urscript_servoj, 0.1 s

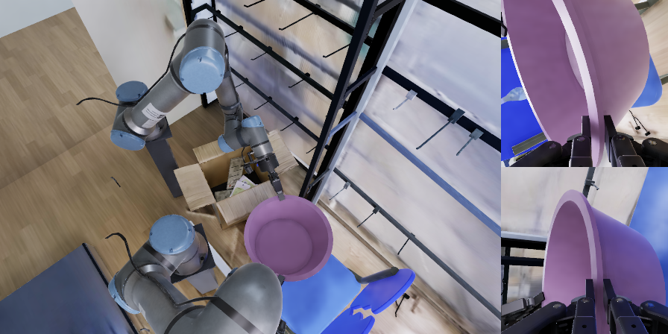R joints -148 -134 -148 12 159 -13, 262 -491 612, 79 50 -37, -20 -36 -91, 10. L joints -111 -136 -125 23 39 151, 392 -218 611, 5 -84 -54, 17 54 -83, 14. Camera 108 -606 1639, 19 47 -86, 93 -38 0
servoj([-2.5797, -2.3391, -2.5857, 0.2039, 2.7696, -0.2248]) # right
rq_move(225) # right
servoj([-1.9288, -2.3706, -2.1779, 0.4090, 0.6862, 2.6304]) # left
rq_move(215) # left

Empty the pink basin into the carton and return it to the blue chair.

servoj([-2.5961, -2.3550, -2.5730, 0.2532, 2.7615, -0.1779]) # right
rq_move(254) # right
servoj([-1.9500, -2.3842, -2.1249, 0.3622, 0.6814, 2.6390]) # left
rq_move(254) # left
